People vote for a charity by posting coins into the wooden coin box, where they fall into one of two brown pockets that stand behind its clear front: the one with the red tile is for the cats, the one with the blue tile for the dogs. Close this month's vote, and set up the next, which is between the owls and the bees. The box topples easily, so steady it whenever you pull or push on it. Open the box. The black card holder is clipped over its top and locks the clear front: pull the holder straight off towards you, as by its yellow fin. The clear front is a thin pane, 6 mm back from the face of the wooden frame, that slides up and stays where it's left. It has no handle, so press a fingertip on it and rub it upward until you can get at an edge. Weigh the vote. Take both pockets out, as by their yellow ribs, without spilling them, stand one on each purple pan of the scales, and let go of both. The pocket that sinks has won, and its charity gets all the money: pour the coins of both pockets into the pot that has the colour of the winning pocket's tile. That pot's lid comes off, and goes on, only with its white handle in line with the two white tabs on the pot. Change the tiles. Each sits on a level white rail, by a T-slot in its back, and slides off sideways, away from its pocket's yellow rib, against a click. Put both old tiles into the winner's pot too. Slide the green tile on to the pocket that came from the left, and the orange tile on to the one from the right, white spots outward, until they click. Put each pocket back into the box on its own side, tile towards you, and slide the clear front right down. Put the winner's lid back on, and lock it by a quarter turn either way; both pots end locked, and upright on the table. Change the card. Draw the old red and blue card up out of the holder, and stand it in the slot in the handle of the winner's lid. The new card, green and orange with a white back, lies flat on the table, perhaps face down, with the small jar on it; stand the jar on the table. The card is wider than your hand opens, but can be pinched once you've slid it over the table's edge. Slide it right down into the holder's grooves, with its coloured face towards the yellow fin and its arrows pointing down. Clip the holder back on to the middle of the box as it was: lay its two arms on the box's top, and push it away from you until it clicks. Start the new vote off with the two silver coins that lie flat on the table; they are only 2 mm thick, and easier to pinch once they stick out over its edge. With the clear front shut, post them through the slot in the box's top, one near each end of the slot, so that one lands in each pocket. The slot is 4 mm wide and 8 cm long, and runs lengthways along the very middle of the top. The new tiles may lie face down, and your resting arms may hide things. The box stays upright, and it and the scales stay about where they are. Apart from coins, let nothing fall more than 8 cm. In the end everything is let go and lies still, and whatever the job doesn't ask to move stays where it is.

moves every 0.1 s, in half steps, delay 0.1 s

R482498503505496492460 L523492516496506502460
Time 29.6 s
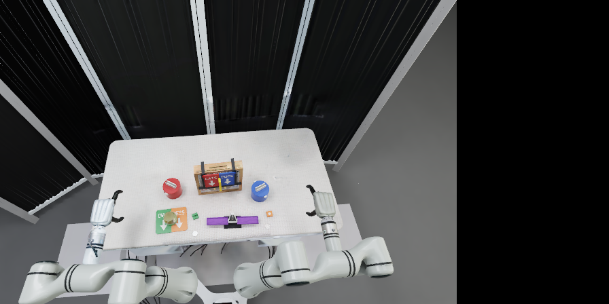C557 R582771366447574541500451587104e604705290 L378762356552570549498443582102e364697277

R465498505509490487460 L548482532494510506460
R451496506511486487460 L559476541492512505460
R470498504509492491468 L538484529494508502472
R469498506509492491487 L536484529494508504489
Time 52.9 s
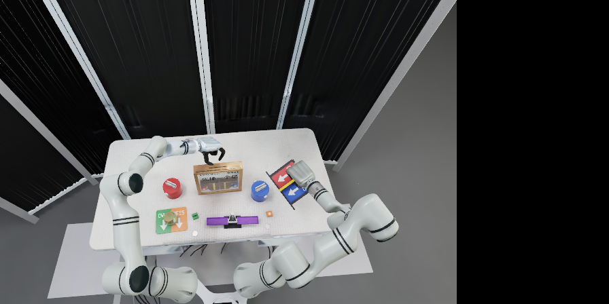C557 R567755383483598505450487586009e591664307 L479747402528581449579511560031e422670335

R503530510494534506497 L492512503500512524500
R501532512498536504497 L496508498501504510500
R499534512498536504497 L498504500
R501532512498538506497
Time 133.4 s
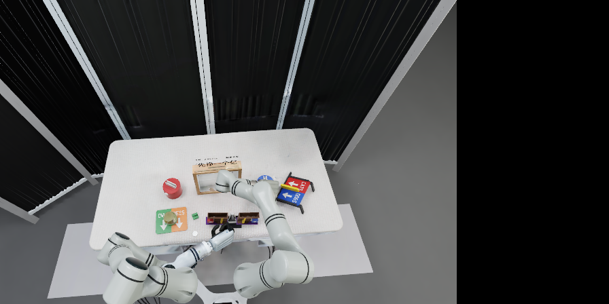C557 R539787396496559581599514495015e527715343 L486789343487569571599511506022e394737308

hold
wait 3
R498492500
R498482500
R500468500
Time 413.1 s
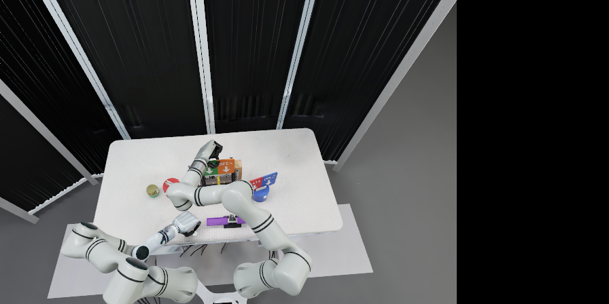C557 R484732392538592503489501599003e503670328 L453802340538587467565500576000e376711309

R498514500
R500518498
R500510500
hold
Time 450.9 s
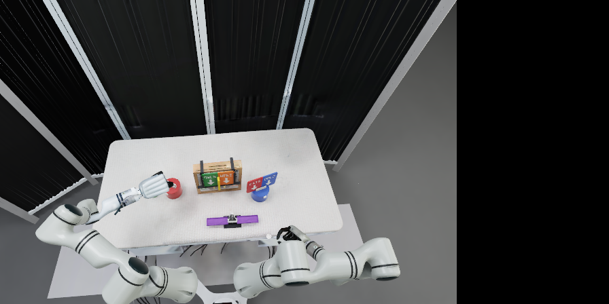C557 R548794327401513491497542591013e605698287 L423754378512590542598482511011e376680311

R498496504498506504500 L497510486502504504500
R498496504500504506500 L495512486502506504500
R500498504498506506500 L495510486502506502500
R498498504 L499506492
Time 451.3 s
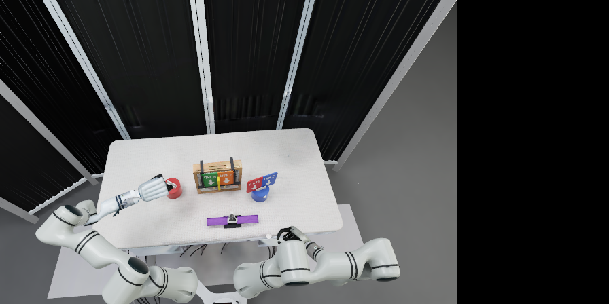C557 R548795327401511494499544590013e605698287 L422756376511589544598484508011e376681311

R498496506 L500504496
R498496506
R498496506 L502502496
R498496506 L502502496
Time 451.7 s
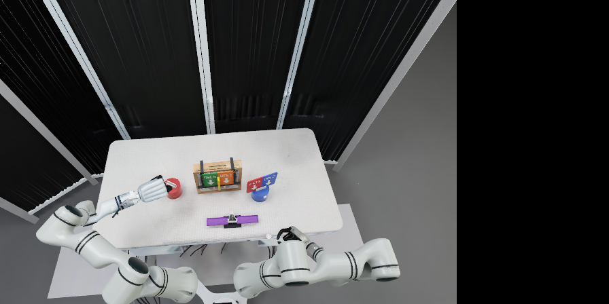C557 R548794328401510495500545590013e605698287 L422756375511589544598484507011e376682311

R498496506 L502502496
R500496506
R500498504
R500498504
R500498504
R500498504
R500498504
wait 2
R500500500496508506500 L490518477505508508500
R500502498487518513500 L479534456513518515500
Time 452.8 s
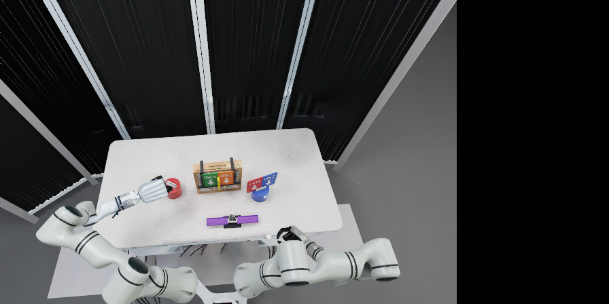C557 R548794328400508497501545589013e605699286 L422757374510588546599486505011e375683311

R500504494487516511500 L479534458509516513500
R500506494487516511500 L481534458509516513500
R500504496485522515500 L478538452513520517500
R499504492487518511500 L479534458507516515500
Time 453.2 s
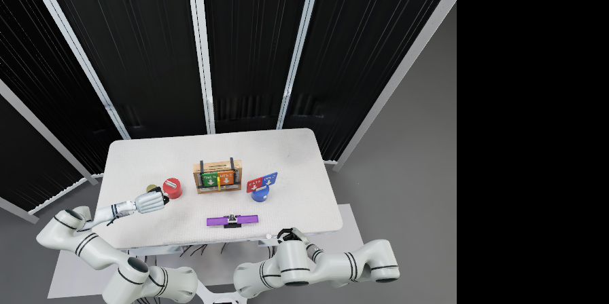C557 R548794328401499511508554584013e605700286 L418765364507585552599498490011e374686310

R499504492485520513500 L491514481502508506500
R498506494480526519500
R499508492480526519500
R498508494480526519500
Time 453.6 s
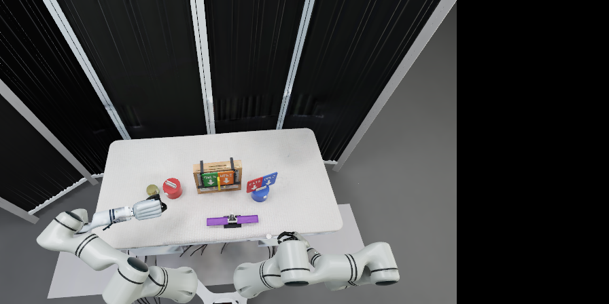C557 R548795328404490528515564575013e605701284 L417767361507585553599500487011e374688309

R498508494480528519500
R498508494478528518500
R498508494478530518500
R498510494480528519500
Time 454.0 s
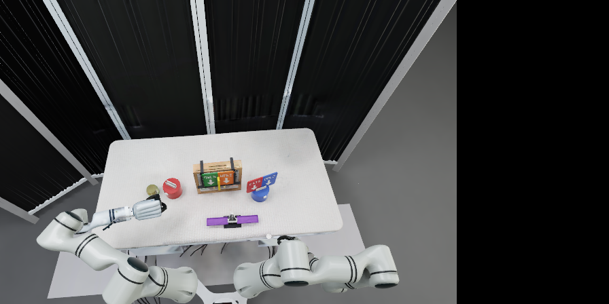C557 R548796327414483549520576561013e605702282 L417767362507585553599501487011e374688309

R496510496480530519500
R496510496480528519500
R494510498480530519500
R494512498481528517500
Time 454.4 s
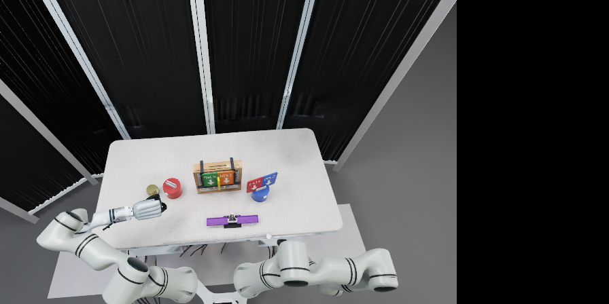C557 R548798327429480568520586546013e605704280 L417767362507585553599501487011e374688309

R494512500480530519500
R494514502480530519500
R492516501480530519500e498516506
R492516501480530519500
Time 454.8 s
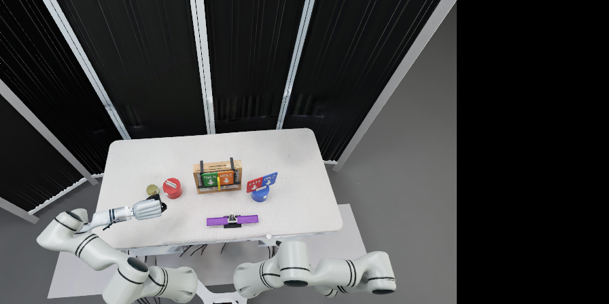C557 R547801328449483584517594529013e604707280 L417767362507585553599501487011e374688309

R490516503481530517500
R488516505481530517500
R490516505483526517500
R492514503485522515500
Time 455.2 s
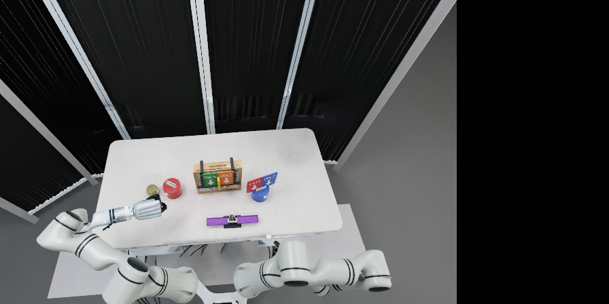C557 R546805329469490595510599513013e603711282 L417767362507585553599501487011e374688309

R490512503489518511500
R490510503489518511500
R492510503487520511500
R492512505487520511500
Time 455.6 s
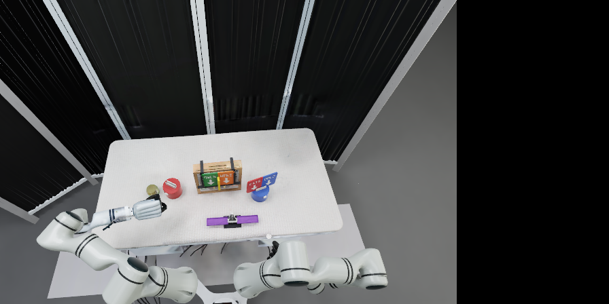C557 R544807329483497599503600504013e603713283 L417767362507585553599501487011e374688309

R494506504493512508500
R496500502
hold
hold
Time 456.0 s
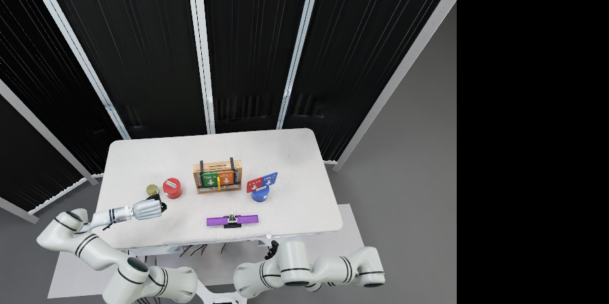C557 R544808330489499599500600501013e602715285 L417767362507585553599501487011e374688309

hold
R494500506
R489500513
R487498517
R489498513
R491500511
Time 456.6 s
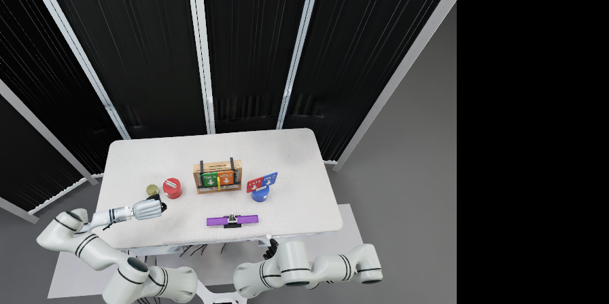C557 R542808332489499599500600501013e602716288 L417767362507585553599501487011e374688309

R491500511
R493500508
R496500504
hold
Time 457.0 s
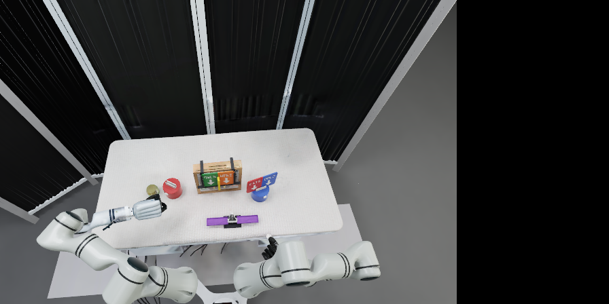C557 R541808334489499599500600501013e601717290 L417767362507585553599501487011e374688309

R496500506498498500485
R493500508498498500485
R496498506
hold
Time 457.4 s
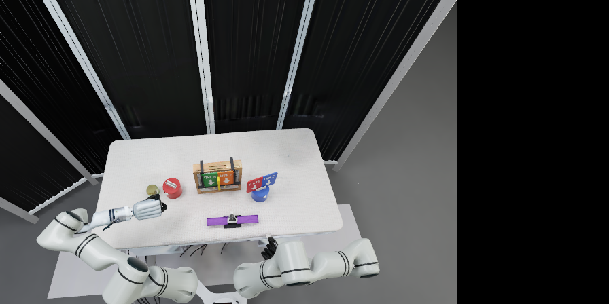C557 R540808335489500599500600500000e601717292 L417767362507585553599501487011e374688309

hold
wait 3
R500488498
R500476496
R500456498504498498500
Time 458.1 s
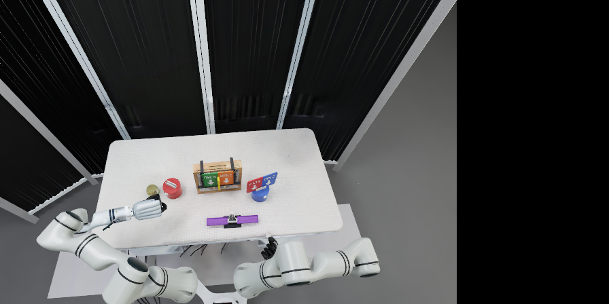C557 R540805335488500599500600500000e602714292 L417767362507585553599501487011e374688309

R502440500504498498500
R500448500512488497500
R498464498521478494500
R496472494523474492500
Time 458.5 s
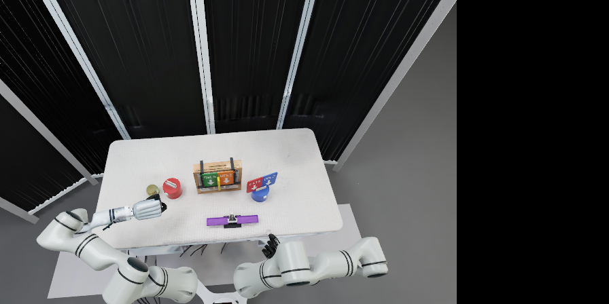C557 R539795335479491597502600510000e604708289 L417767362507585553599501487011e374688309

R496472494525474492500
R496470496525474492500
R494470498525474492500
R494472498525472492500
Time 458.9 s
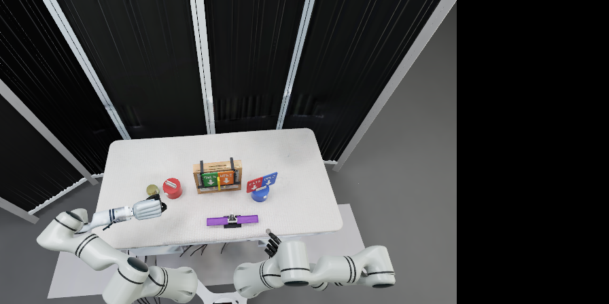C557 R538788335461476589504596528000e605704282 L417767362507585553599501487011e374688309

R494472496525472492500
R494472496525472492500
R494472496525472492500
R494470496525472490500
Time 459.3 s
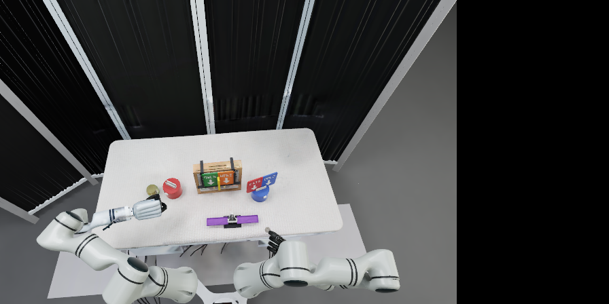C557 R537782334443464574501589545000e605701280 L417767362507585553599501487011e374688309

R492470497527472492500
R494470498525472492500
R492470495525472492500
R494470498527472492500
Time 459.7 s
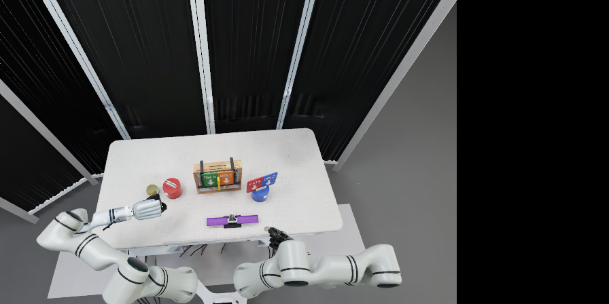C557 R535776334428455554496579561000e605698284 L417767362507585553599501487011e374688309

R494472498527472492500
R494470498525472492500
R492470497525472492500
R492470497525472492500
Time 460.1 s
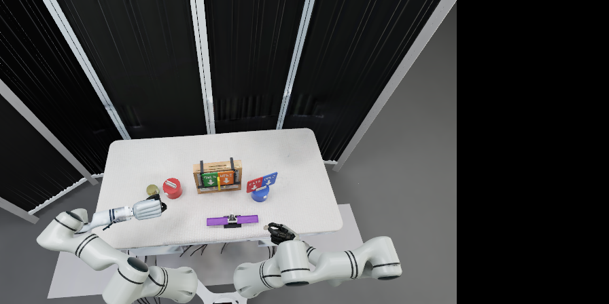C557 R534769334417452529486567573000e605695288 L417767362507585553599501487011e374688309

R494470500525474492500
R493472511523476488500
R490474521523480484500
R487476537522484478500
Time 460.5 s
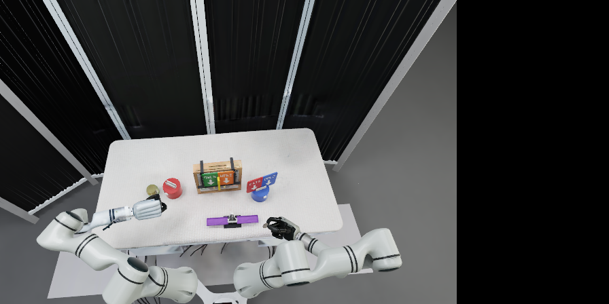C557 R532763336410457506479555580000e604690293 L417767362507585553599501487011e374688309

R486478549520488473500
R485478557520492471500
R485480559518494469500
R485482561518494469500
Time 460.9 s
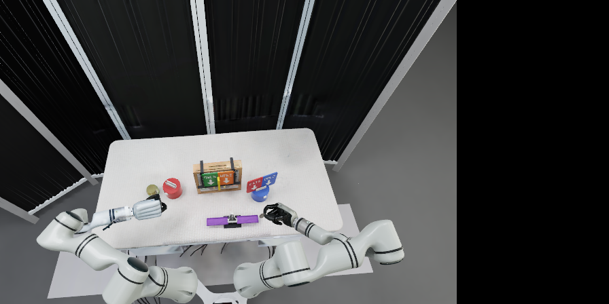C557 R529759347403477494483546587000e602682296 L417767362507585553599501487012e374688309

R485480563518494471500
R485480561518496471500
R485480561518496471500
R483478563516496473500
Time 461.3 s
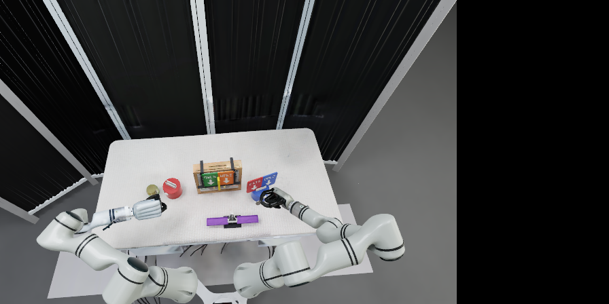C557 R526755360401501486488535593000e599676299 L417767362507585553599501487012e374688309

R481476563516496473500
R481474563516496475500
R483476563516496473500
R481478563518496471500
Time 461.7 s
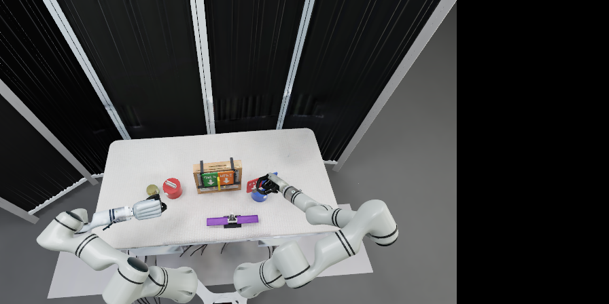C557 R522751372405525483489525596000e592668308 L417767362507585553599501487012e374688309

R481476563520496473500
R467480558518496473500
R455484557516496471500
R465488533509498485500
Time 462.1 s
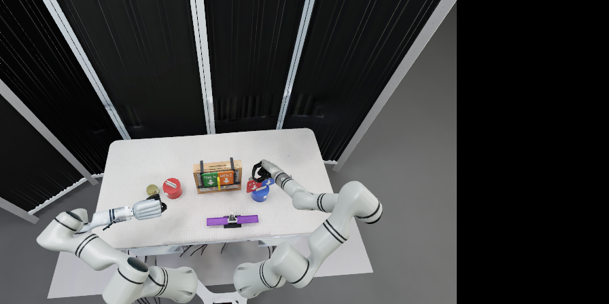C557 R516748384414548484490514599000e580660318 L417767362507585553599501487012e374688309

R460492525507500487500
R454502526508500479500
R440496527510498481500
R465498517505500490500
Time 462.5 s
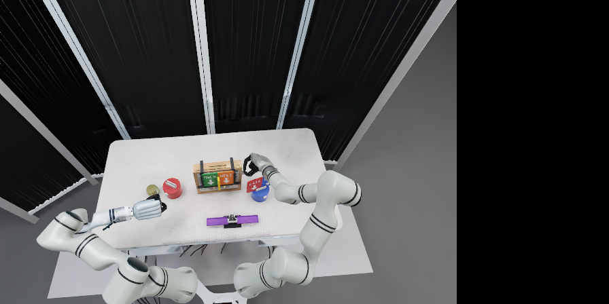C557 R507747389421559487490509599000e568656325 L417767362507585553599501487012e374688309

R473498514505500492500
R477500516505500488500
R471498514505500490500
R479500512505500492500
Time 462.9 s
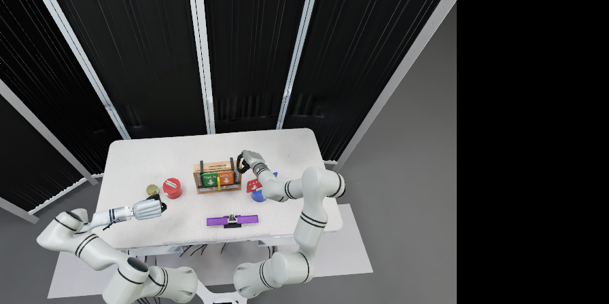C557 R502746392425565489491506599000e558655328 L417767362507585553599501487012e374688309

R483502509503500492500
R487500509502500494500
R485500509502500496500
R489500509502500494500
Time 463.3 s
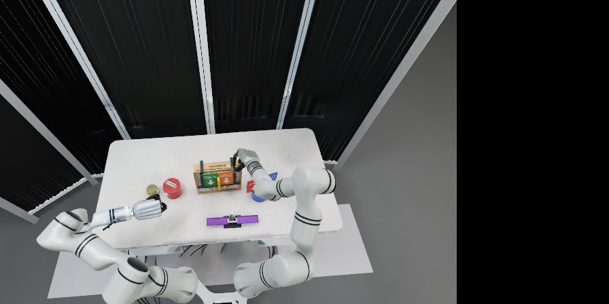C557 R499746394427568490490505599000e553654330 L417767362507585553599501487012e374688309

R487500507502500494500
R489500507
R496502504
hold
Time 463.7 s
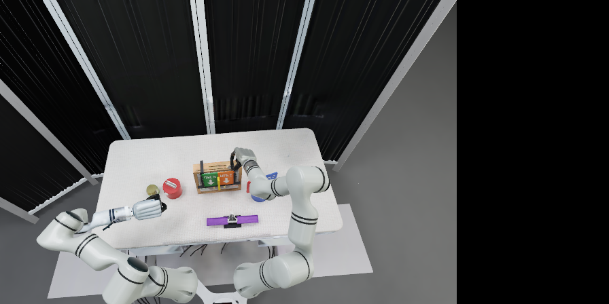C557 R496746395429570490490504599000e549654330 L417767362507585553599501487012e374688309

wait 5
R487500509502498494500
R475500514505498488500
R469498512505498490500
R475500508503500492500
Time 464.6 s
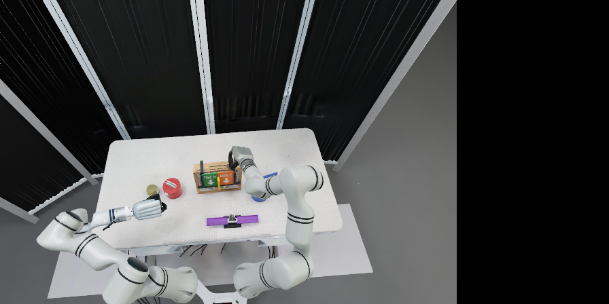C557 R493746397433574491490502599000e544654331 L417767362507585553599501487012e374688309

R481500509503500492500
R483498507502498494500
R486498505502500496500
R486500505502500496500
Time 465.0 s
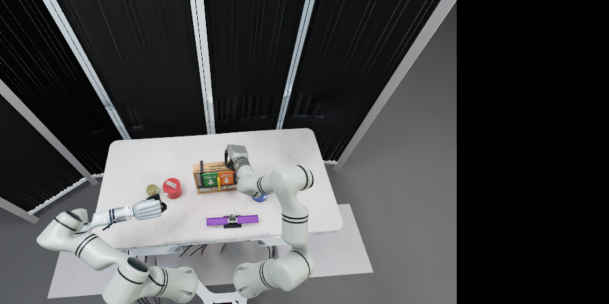C557 R490746399437577493490501599000e538654331 L417767362507585553599501487012e374688309

R486500505502498494500
R490500505
R494500502
hold
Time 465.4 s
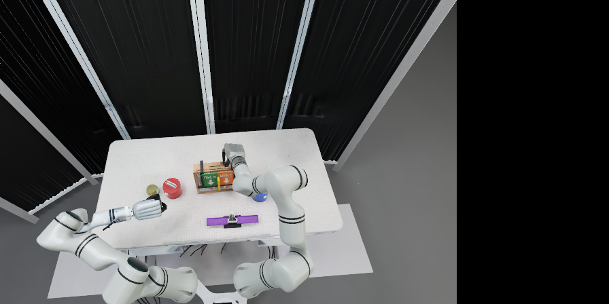C557 R488746400439579494489500599000e534655331 L417767362507585553599501487012e374688309

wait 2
R496506500510506501500
R496510500520510502500
R494514496520508500500
R496510500518506499500
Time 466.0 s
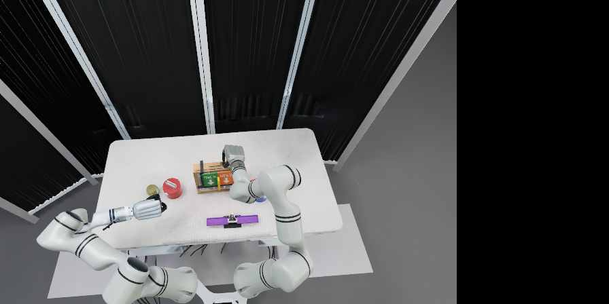C557 R488748400438578505495489599000e531658333 L417767362507585553599501487012e374688309

R496506498510502501500
R496506496
R498504500
R500508500
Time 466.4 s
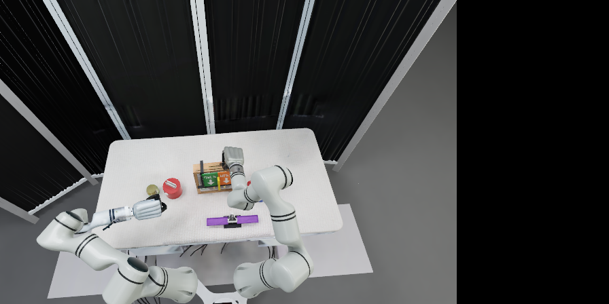C557 R487749400438578509496485599000e527661335 L417767362507585553599501487012e374688309

R500506502
R500506502
R500504502
R500504502
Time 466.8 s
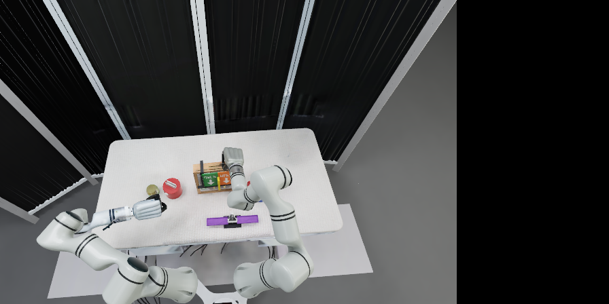C557 R487750400438578509496485599000e527662336 L417767362507585553599501487012e374688309

R500506500
R502508500
R502506500
hold
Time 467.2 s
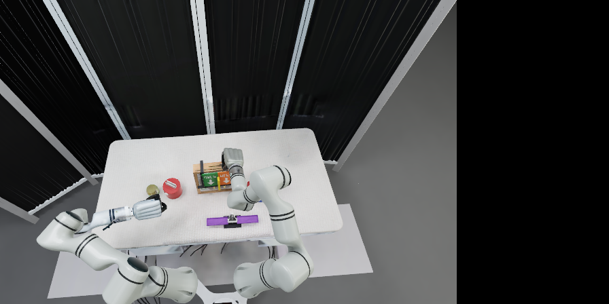C557 R487751400438578509496485599000e526663336 L417767362507585553599501487012e374688309

hold
hold
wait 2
R500500500500500500516
R500498500500500500516
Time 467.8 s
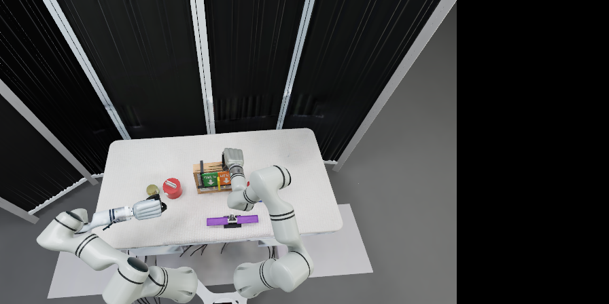C557 R487751400438578509496485599003e526663336 L417767362507585553599501487012e374688309

R500498500500500500510
R500496498
R500470498
R500446500
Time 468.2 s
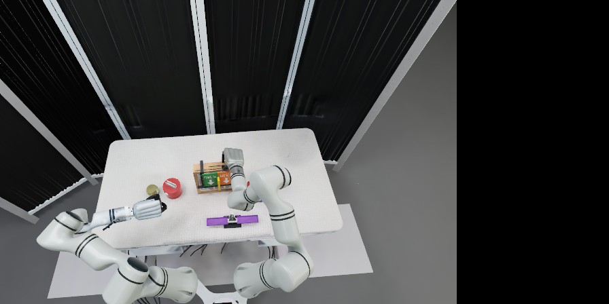C557 R488749400438578509496485599011e528661335 L417767362507585553599501487012e374688309

R517444491
R536460479
R538478481
R529488490
